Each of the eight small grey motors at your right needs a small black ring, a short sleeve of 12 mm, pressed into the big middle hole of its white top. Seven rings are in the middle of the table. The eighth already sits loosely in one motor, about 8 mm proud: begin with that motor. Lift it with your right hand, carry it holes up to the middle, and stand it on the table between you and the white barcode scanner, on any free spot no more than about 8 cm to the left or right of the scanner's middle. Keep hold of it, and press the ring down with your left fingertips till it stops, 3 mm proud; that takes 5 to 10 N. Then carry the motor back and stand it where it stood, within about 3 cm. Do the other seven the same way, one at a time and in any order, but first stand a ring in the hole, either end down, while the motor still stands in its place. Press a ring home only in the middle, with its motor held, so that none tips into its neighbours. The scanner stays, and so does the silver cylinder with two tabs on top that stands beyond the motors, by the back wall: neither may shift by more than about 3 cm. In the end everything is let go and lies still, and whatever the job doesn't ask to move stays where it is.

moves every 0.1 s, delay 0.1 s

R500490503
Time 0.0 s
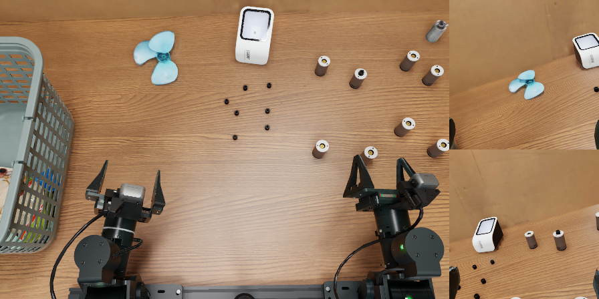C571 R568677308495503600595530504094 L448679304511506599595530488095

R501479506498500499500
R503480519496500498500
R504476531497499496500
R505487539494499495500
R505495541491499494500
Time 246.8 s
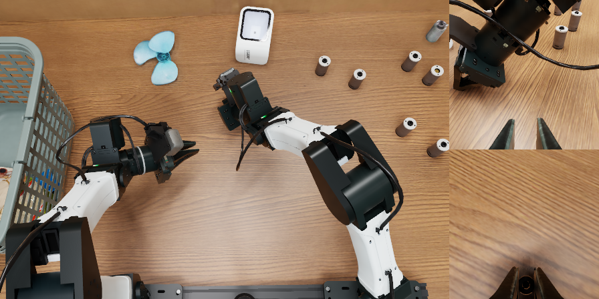C571 R494722362461570559583500555011 L476698320586537535538498408013

R545461510504508502500
R551468509503509502490
R550473506502509501490
R549475504502509501504
R547475503502509501500
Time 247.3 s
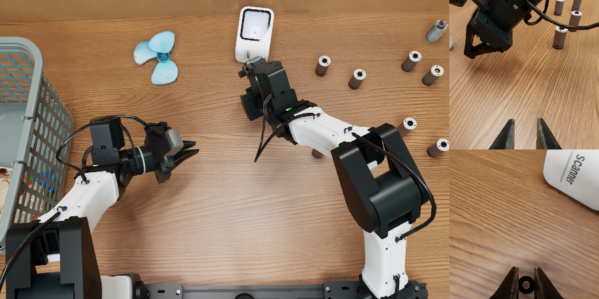C571 R508715365467569564589500546011 L476698320586537535538498408013

R548475503502509501490
R548475503503509501490
R549476503503509501504
R549477503502509501500
R548477503502510501490
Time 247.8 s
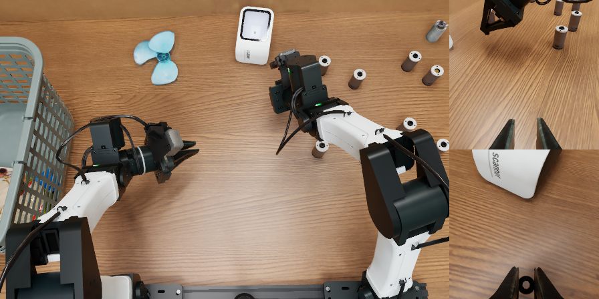C571 R528711368476569568594500534011 L476698320586537535538498408013

R548477502503510501490
R547477501503510500504
R548478501502510500500
R549478501502510500490
R549478501503511500490
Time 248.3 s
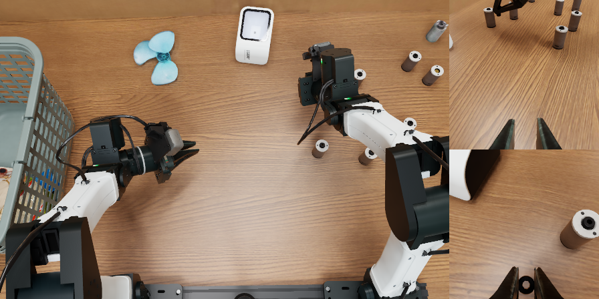C571 R546707370486569571598500520011 L476698320586537535538498408013

R548477501503511500504
R548477501503511500500
R548476502503511501490
R549474503504511501490
R548470505505511500504
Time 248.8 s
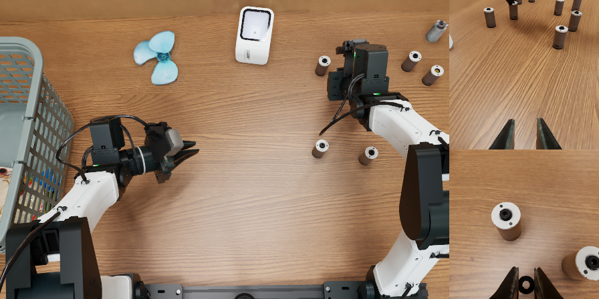C571 R564707370496570571600499506011 L476698320586537535538498408013

R548466508506511500500
R548463510507511500490
R548462511507511500490
R548466509506511500504
R548468508506511500500
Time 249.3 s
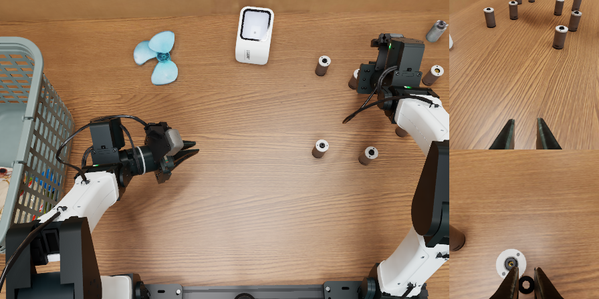C571 R580704372505571571600499494011 L476698320586537535538498408013

R549473508505511500490
R549478507504510500490
R549483507503510500504
R549489505501510500500
R549493505501510500490
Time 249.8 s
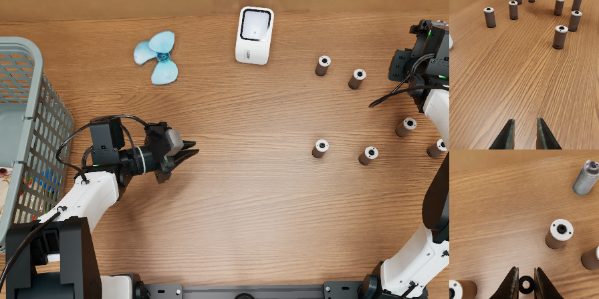C571 R599696375515567572598499480011 L476698320586537535538498408013

R550493505502509500490
R546496505502509500504
R543499504501508500500
R533502503501506500490
R526503502501505500490
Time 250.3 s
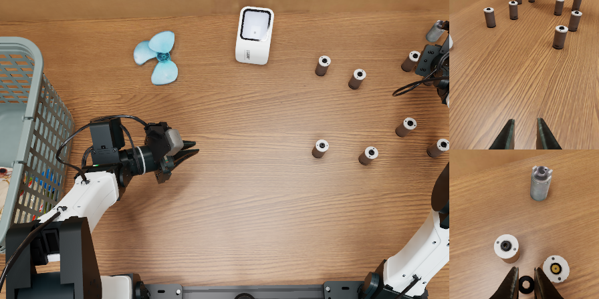C571 R617698377524568569595499468011 L476698320586537535538498408013

R520504502502504500504
R517504503503504499500
R514504503503504499490
R511506500502503500490
R510507498501503500504
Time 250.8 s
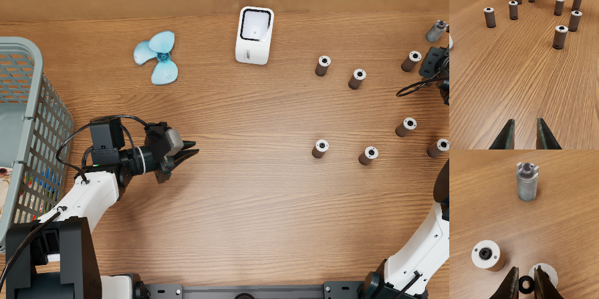C571 R621702378526567569594499466011 L476698320586537535538498408013

R509506496500503501500
R508508495499503501490
R508510494499503501490
R508512495500503501504
R508512494500503501500
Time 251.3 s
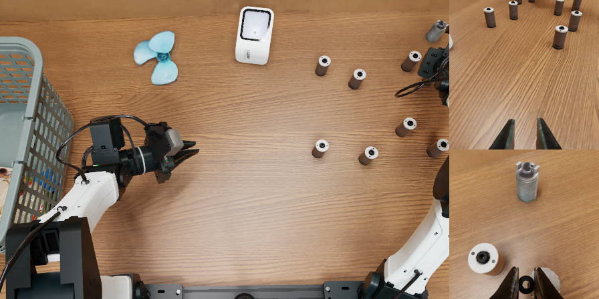C571 R622704379526566570594499466011 L476698320586537535538498408013

R507512492499503501490
R507511491498503502490
R507508492498503501504
R507507492499503501500
R507506492499503501490
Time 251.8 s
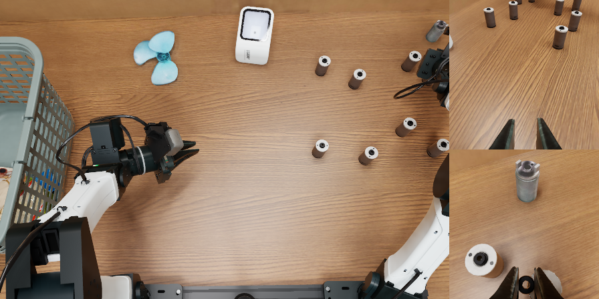C571 R622706380526566571594499466011 L476698320586537535538498408013

R507506492499503501490
R506505493499503501504
R504502496
R502500498500501500490
hold
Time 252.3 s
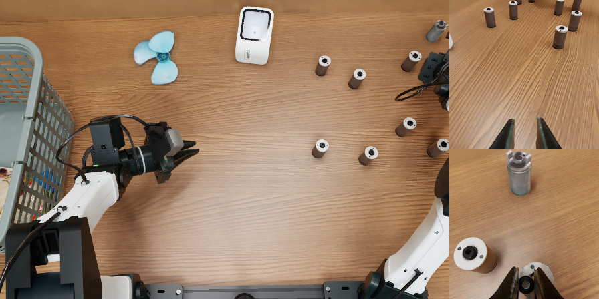C571 R623707378527567569593500464011 L476698320586537535538498408013

R501499500500500500504
hold
R501498500500500500490
R501498500
R500498501500500500504
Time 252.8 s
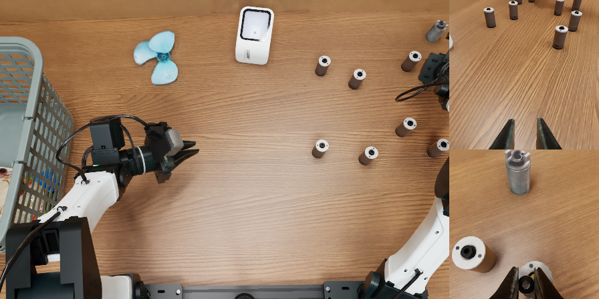C571 R623708378527567569593500464011 L476698320586537535538498408013

R500498501
R500498501500500500490
R500498501
R500498501500500500504
R500497502
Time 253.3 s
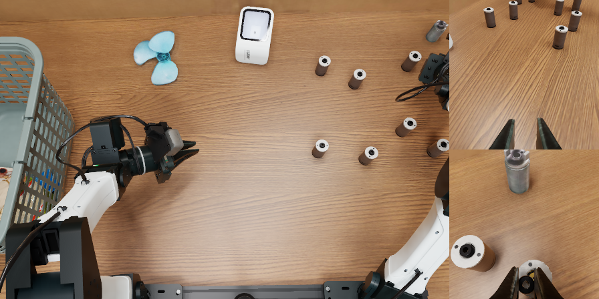C571 R623708377527567569593500464011 L476698320586537535538498408013

R500497502501500499490
R501496503
R501496502501500499504
R500496502
R500496503501500500490
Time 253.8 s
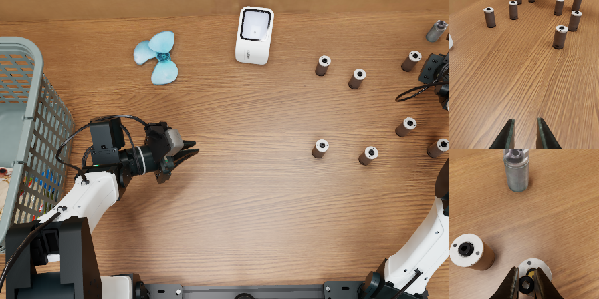C571 R623708377527568568593499463011 L476698320586537535538498408013

R502498503
R505500503502500499504
R506503501
R506507500500501500490
R505511498
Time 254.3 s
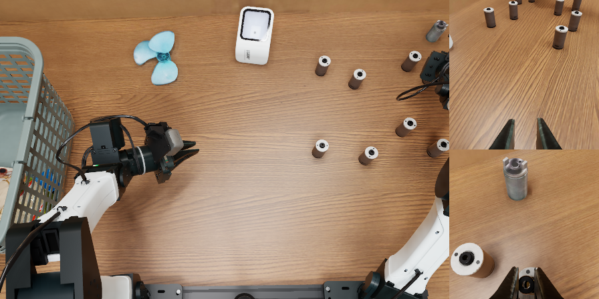C571 R624706378528566570593499463011 L476698320586537535538498408013

R504510499499501501504
R503507499
R503505499500500500490
R502505499
R502506499499500501504
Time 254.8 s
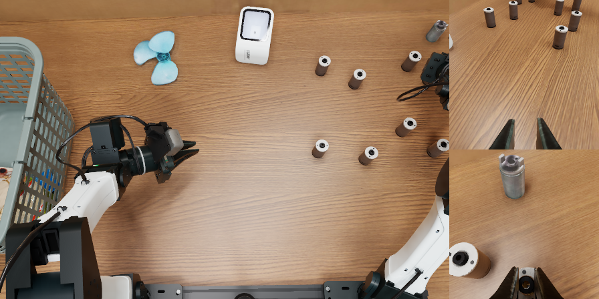C571 R625708378528566570593499463011 L476698320586537535538498408013

R501507498
R500505499499500501490
R499502500
R499500500500500500504
hold
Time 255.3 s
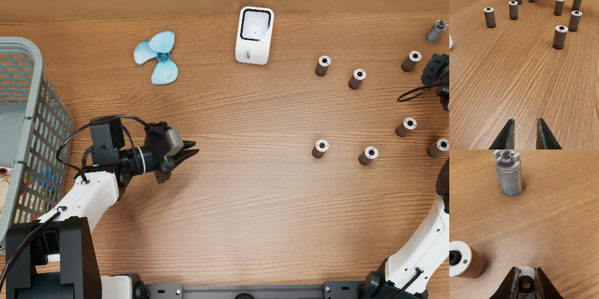C571 R626709378529566569593499462011 L476698320586537535538498408013

R498502500500499500490
R497504500
R497505500499499501504
R497507500
R497506500499499501490
